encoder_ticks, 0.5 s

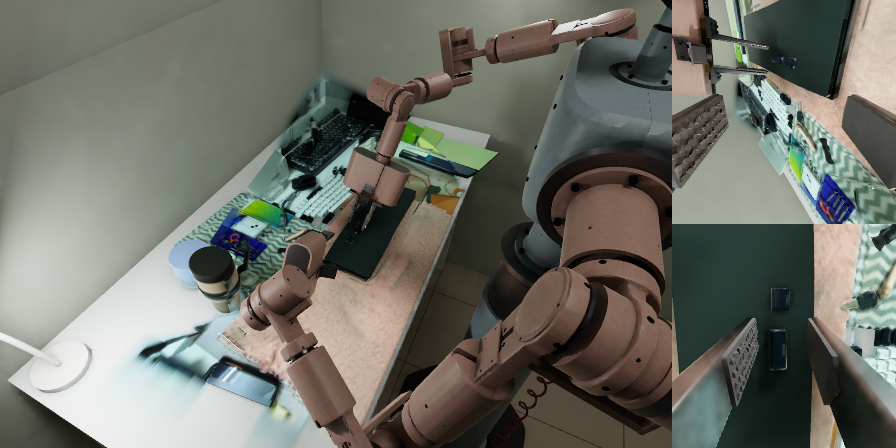R joints -26 80 17 -84 60 78 -24, 437 -68 69, 18 30 -94, 98 0 19, 35. L joints -106 -79 115 -103 -66 73 146, 447 111 117, 10 -87 -47, 3 48 -88, 82. Camera 137 677 822, 32 -65 -69, -90 -44 0
1750,2955,2244,1089,2729,2934,1779,35,838,1151,3358,871,1295,2878,3706,82

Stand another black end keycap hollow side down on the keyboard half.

1753,2975,2261,1164,2727,2922,1730,35,838,1151,3358,871,1295,2878,3706,82
